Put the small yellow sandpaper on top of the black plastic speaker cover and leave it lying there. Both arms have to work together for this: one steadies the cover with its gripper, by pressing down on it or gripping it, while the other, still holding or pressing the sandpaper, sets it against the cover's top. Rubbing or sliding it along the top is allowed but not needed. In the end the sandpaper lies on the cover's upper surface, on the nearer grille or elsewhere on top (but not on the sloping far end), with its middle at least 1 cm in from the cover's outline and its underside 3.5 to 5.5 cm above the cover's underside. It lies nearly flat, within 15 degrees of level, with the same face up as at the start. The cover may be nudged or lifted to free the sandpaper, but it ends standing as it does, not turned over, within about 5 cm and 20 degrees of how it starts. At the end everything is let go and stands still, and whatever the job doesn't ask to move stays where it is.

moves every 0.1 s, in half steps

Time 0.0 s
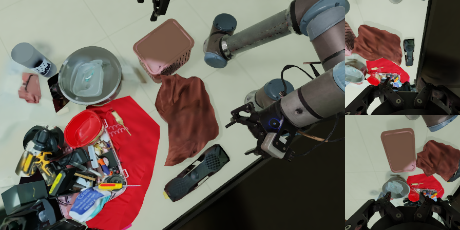C577 R473637374458587475551500414088 L544636260457586474552500414088

L493512489501500498462
L488524481501500496462
L473550458505502491462
L461574438507502488490
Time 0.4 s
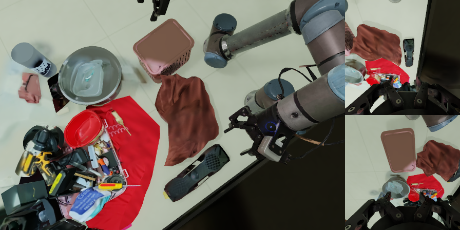C577 R473637374458587475551500414088 L542639257458587474552500414066

L440604414511504483477
L426628395513504477492
L413646384514506475500
L407656378514506473500
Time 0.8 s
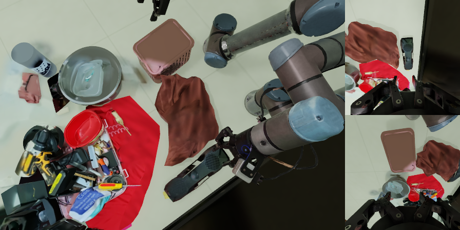C577 R473637374458587475551500414088 L534653246466592479550499413050

L399658377514506473500
L394662377514506473500
L391662380517506472500
L388664383517506472500
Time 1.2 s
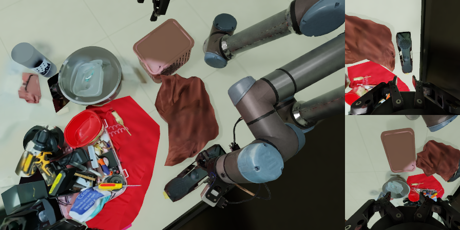C577 R473637374458587475551500414088 L521672232476596486548499412050

L385666386517506472500
L383666390515506471500
L380668393515506471500
L378670397515506471500
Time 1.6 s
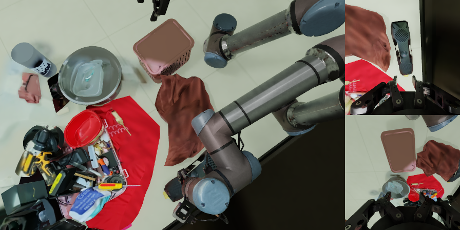C577 R473637374458587475551500414088 L507692218487599493546499411050

L386664406514504473500
L391658414514504475500
L406642426511504481500
L418630439507502488500
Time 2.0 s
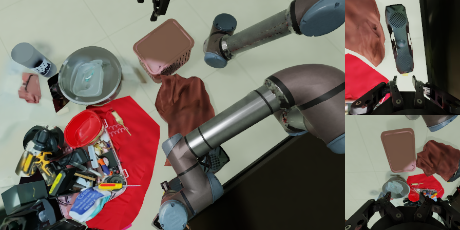C577 R473637374458587475551500414088 L494711208498600499544500410050

L435608452505502493500
L448590463
L463566473
L473548481
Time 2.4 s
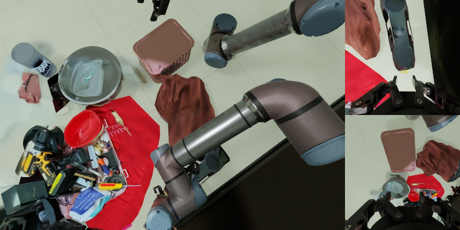C577 R473637374458587475551500414088 L487722203500600500543500410050

L483532489
L489518494
L493510495
L496504499
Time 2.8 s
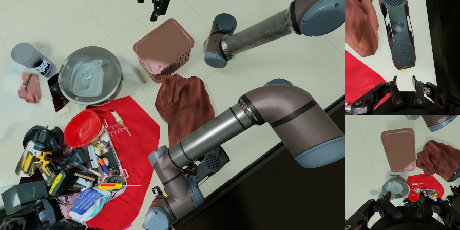C577 R473637374458587475551500414088 L486725202500600500543500410050

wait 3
L499514497
L499526497500502500500
L500546496500504500500
L501564496501506498500
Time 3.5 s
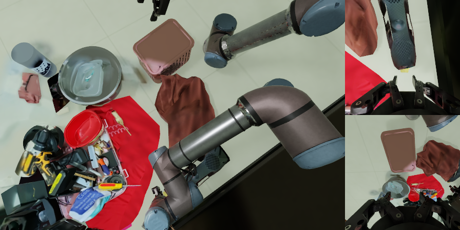C577 R473637374458587475551500414088 L485727202500600500543500410050

L503570499501506498500
L503570499
L503560499
L503548499
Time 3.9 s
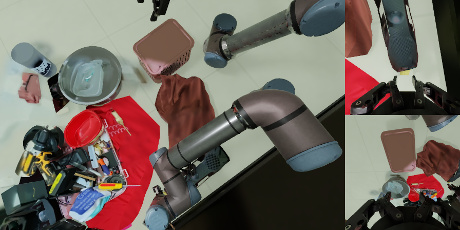C577 R473637374458587475551500414088 L485735202500600500541500409050

L503534499
L503522499
L503512499
L503508499
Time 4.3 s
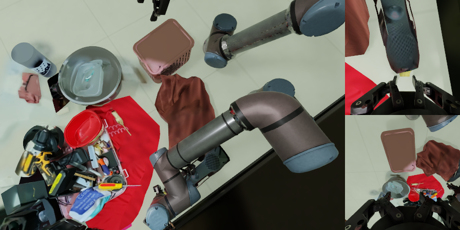C577 R473637374458587475551500414088 L485738202500600500541500409050

L503504499
L502504501
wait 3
L504502500
L504504500
L504504500
L504504500
L504506500
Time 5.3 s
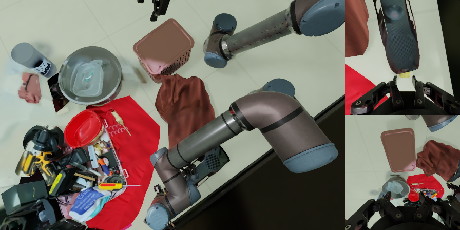C577 R473637374458587475551500414088 L486739202500600500541500409050

L503506499
L503506499
L502506501
L502508501
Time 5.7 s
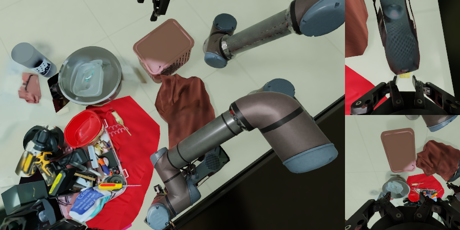C577 R473637374458587475551500414088 L486740202500600500541500409050

L502508501
L500508500
L501506498
L501504498
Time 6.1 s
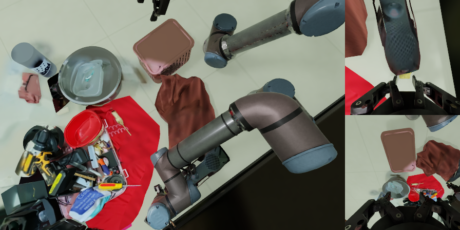C577 R473637374458587475551500414088 L486740202500600500541500409050

L501504498
L501504498
L501506498
L500504500
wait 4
L502502501
hold
hold
L502500501500500500492
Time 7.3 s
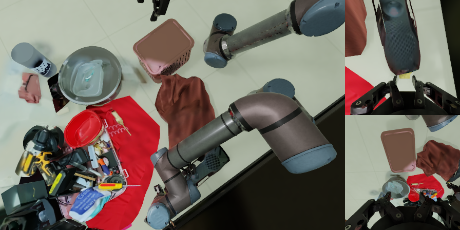C577 R473637374458587475551500414088 L486741202500600500541500409050

L502500501500500500492
L502498501500500500488
L500498500500500500488
L504492501498500499460
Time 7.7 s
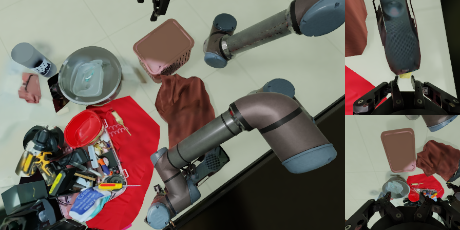C577 R473637374458587475551500414088 L486741202500600500541500409041

L504492501498500499460
L502492501498500499461
L500492500500500500462
L500494500500500500464
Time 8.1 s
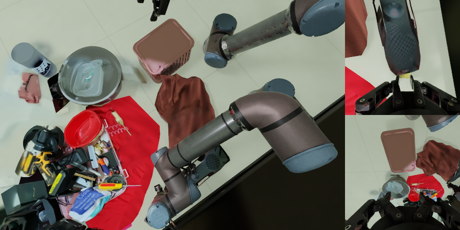C577 R473637374458587475551500414088 L486740202501600500541500409036

L500494500500500500464
L498494499500500500464
L498494499
L500500500
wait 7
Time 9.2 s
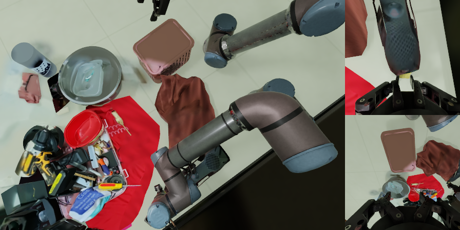C577 R473637374458587475551500414088 L486740202500600500541500409036

R500504483501498498460 L497500497
R500508466501498496460 L493500495
R501518428502494490460 L488498491
R503526394503492486490 L481498487
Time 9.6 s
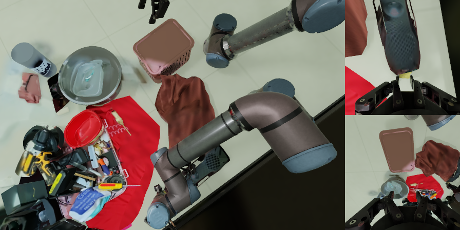C577 R473638371460588475551499414064 L486740202500600500541500409036

R505538350503488482460 L480492484
R507546317504486478460 L478486483
R511554293505484474460 L484466485
R513560276506482472460 L491446490
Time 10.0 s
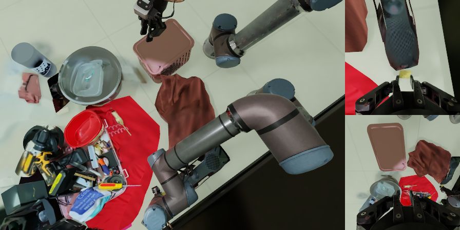C577 R473643351469592474556496417025 L483739200501600500541500409036

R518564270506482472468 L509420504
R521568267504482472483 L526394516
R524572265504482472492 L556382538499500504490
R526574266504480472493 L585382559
